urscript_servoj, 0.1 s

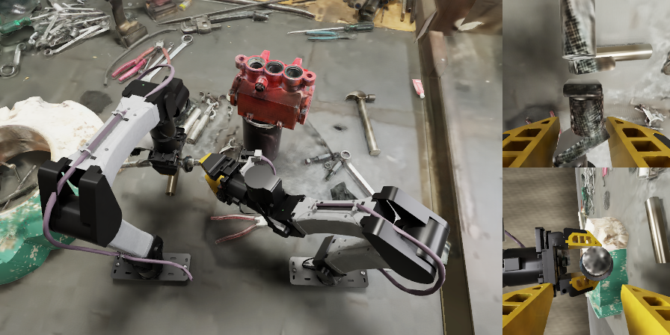R joints 59 70 20 41 3 92, 198 85 197, 55 82 -15, -11 -11 -99, 57. L joints -14 83 72 -80 -4 -100, 233 184 168, 1 7 -100, 100 -7 0, 39. Camera -183 -32 854, 51 1 -86, 3 -100 0
servoj([1.0363, 1.2245, 0.3557, 0.7131, 0.0547, 1.5972]) # right
rq_move(100) # right
servoj([-0.2429, 1.4455, 1.2601, -1.3977, -0.0650, -1.7383]) # left
rq_move(150) # left

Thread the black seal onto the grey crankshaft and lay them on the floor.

servoj([0.9332, 0.9025, 0.2996, 0.4475, -0.0456, 1.5790]) # right
rq_move(97) # right
servoj([-0.2014, 1.3397, 1.0832, -1.3431, -0.1254, -1.7428]) # left
rq_move(255) # left
